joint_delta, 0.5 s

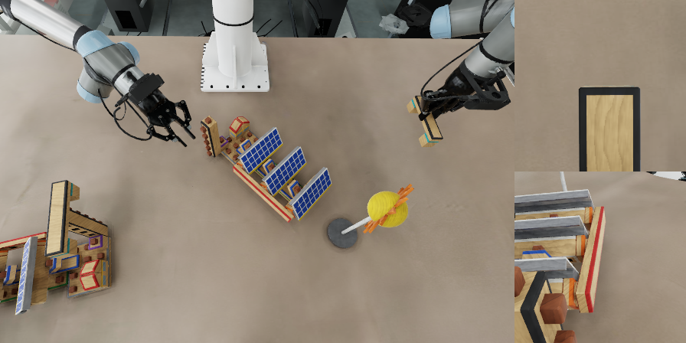R joints 20 -79 96 -14 78 33, 415 -140 118, 53 62 -58, 71 -70 -10, 31. L joints -56 -77 -117 -106 -126 -41, 382 569 160, 1 0 -100, -4 -100 0, 31. Camera 800 5 697, -43 7 -90, 6 100 5

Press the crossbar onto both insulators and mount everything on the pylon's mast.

R267453421804127328499 L618316377744567520469
